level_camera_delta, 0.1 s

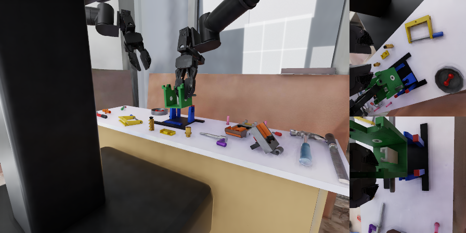R 40 103 760, -8 97 -25, 82 -8 -56, 10. L -144 -14 834, 35 86 -38, 89 -17 42, 20. Camera 231, 0 25 97, 100 0 0

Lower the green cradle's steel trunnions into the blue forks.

R496504501500499500490 L500500500500500500501
